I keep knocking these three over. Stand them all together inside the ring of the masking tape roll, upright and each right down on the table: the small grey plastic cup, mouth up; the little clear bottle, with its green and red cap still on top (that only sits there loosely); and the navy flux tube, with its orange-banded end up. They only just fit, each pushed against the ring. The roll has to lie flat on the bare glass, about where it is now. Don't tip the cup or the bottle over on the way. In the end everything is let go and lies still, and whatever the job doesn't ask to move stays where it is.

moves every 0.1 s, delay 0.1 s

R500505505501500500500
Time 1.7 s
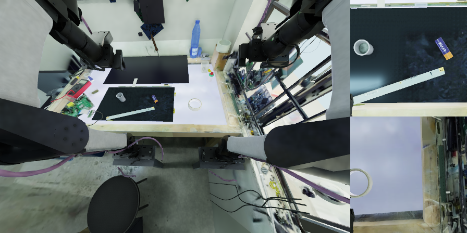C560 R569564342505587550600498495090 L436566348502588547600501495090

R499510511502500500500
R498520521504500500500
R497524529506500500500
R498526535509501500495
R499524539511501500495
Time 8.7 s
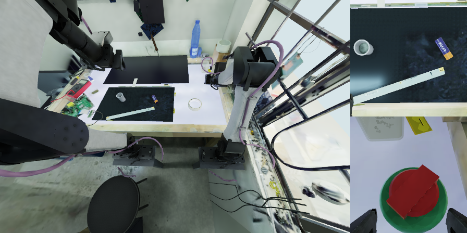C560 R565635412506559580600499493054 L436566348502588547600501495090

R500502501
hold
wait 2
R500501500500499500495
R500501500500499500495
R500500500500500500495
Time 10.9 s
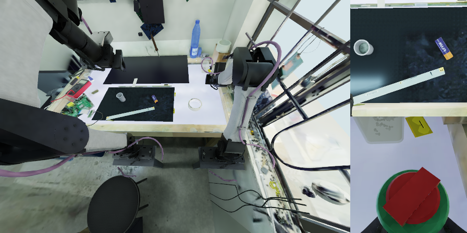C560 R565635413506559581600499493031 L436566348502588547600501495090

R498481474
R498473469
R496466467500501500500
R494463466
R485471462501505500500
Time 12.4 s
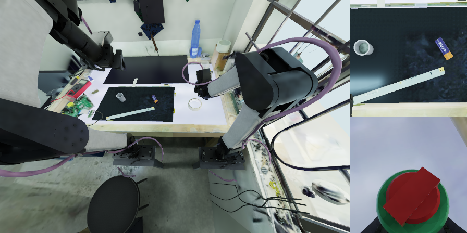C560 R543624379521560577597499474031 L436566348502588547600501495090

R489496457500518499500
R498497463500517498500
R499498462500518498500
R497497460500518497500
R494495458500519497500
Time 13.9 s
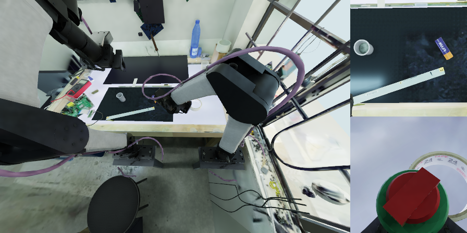C560 R516624347545562564579505439031 L436566348502588547600501495090

R512492485500506491500
R509492486500505492500
R511492487499504491500
R512492487499504491500
R511492487499503491500
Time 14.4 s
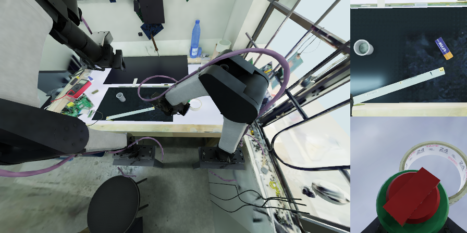C560 R515624344548562562576506435031 L436566348502588547600501495090

R513493489499502491500
R514493491499502491500
R515493493498501491500
R515492494498500491500
R514492494498500491500
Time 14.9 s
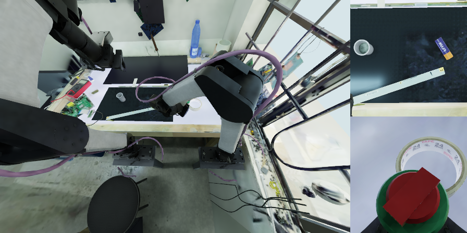C560 R514624343550562561574506433031 L436566348502588547600501495090

R514492494498500491500
R514492495498500491500
R513492495498500491500
R513492495498500491500
R514493495498500491500
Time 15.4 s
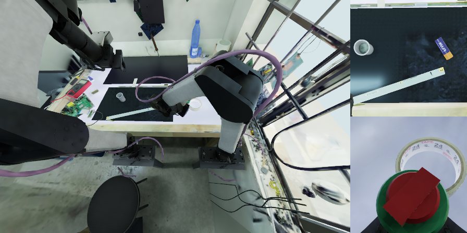C560 R514624343550562561574506433031 L436566348502588547600501495090

R514493494498499491500
R514494494498499491500
R514494494498499491500
R514494494498499491500
R514493494498499491500
R514494494498499491500
R514494494498499491500
R513494495499499492500
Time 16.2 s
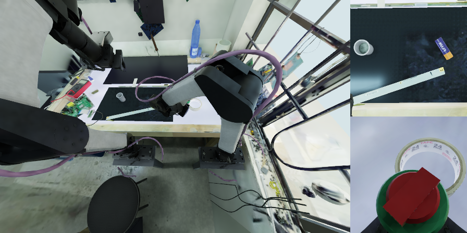C560 R514624343550561561574505433031 L436566348502588547600501495090

R513494495499499492500
R513494495499499492500
R513494495499499492500
R513494495499499492500
R512495495499500493500
R508495497499500495500
R504496498
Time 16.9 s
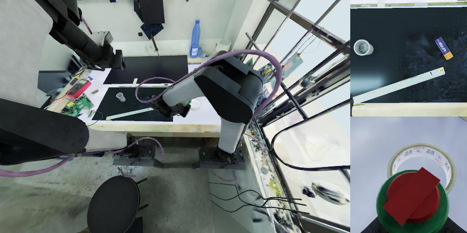C560 R517623342554559560575500433031 L436566348502588547600501495090

R502497499
R501497500
R501498500
R501498500
R509499507
R518500514
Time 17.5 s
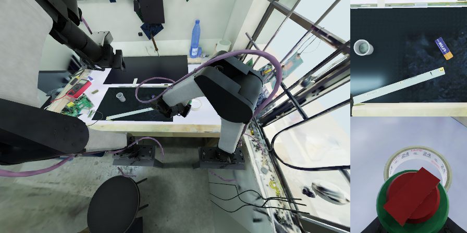C560 R518623341554558560575499434031 L436566348502588547600501495090

R524501520
R526499526
R518501526503498503500
R512504525503497503500
R506507522503497503500
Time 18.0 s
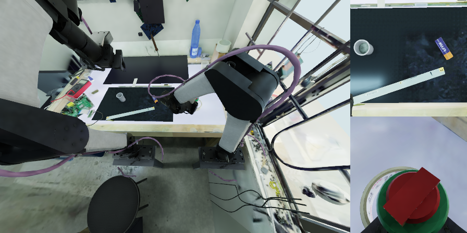C560 R529625347557558558573495432031 L436566348502588547600501495090

R504508520503498503500
R502510518503498503500
R503513516502498503500
R503515514502499502500
R502515512
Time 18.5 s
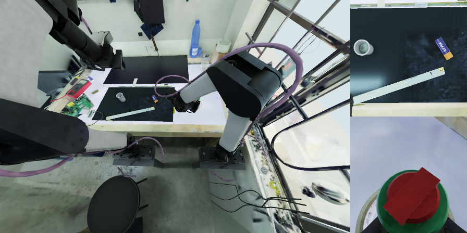C560 R532629352556558560575497433031 L436566348502588547600501495090

R500512510
R500510509
R501509509
R501509508
R502510507
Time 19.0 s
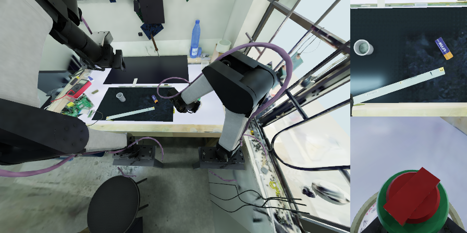C560 R533632354555558560575497434031 L436566348502588547600501495090

R501511507
R502510506
R501508506
R499506505
R499506504
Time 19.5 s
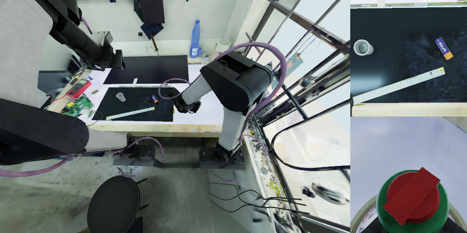C560 R534634355556557560575497434031 L436566348502588547600501495090

R499506503
R499506503
R500506502
R499506503
R499506502
R500506502
R500506502
R499506503
R500506502
R500506502
R500506502
R500506502
R500506502
R499506502
R499506501
